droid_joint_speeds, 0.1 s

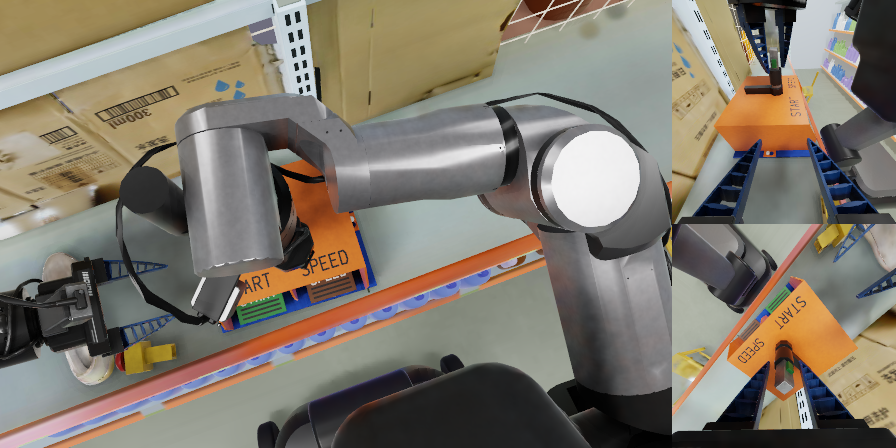R joints -117 -30 71 -81 -108 95 -143, 334 53 180, 0 0 -100, 71 70 0, 42. L joints -77 91 -100 -87 3 -75 33, 322 214 127, -3 -94 -34, -100 3 0, 61. Camera 205 11 846, 18 -6 -98, -33 -94 0

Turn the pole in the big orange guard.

[0.03, 0.00, 0.02, -0.03, 0.03, -0.04, 0.02, 0.59, 0.00, 0.00, 0.00, 0.00, 0.00, 0.00, 0.00, 0.39]
